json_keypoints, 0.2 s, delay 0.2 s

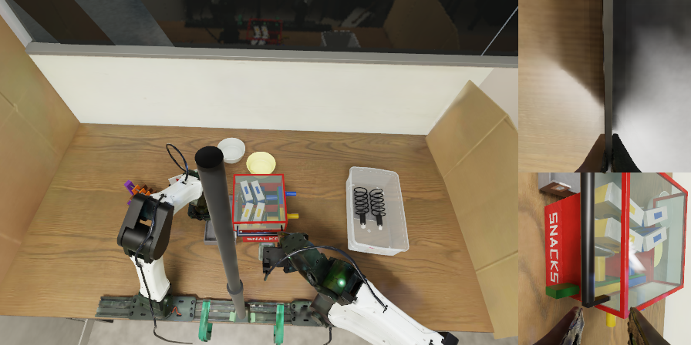R 170 -105 214, 65 38 -66, 70 3 71, 29. L 302 151 34, -4 2 -100, 4 -100 -2, 3. Camera -112 -36 1008, 54 0 -84, 3 -100 2
{"right": {"points": [92.2, -150.8, 292.8, 153.0, -105.5, 196.5, 187.6, -103.8, 231.8]}, "left": {"points": [307.0, 149.1, 153.9, 302.6, 139.8, 33.8, 301.7, 162.9, 34.3]}}

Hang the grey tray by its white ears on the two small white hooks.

{"right": {"points": [92.1, -150.9, 292.7, 152.6, -105.6, 196.2, 187.8, -103.8, 232.1]}, "left": {"points": [315.2, 146.8, 163.5, 315.1, 136.6, 43.6, 313.9, 156.6, 43.5]}}
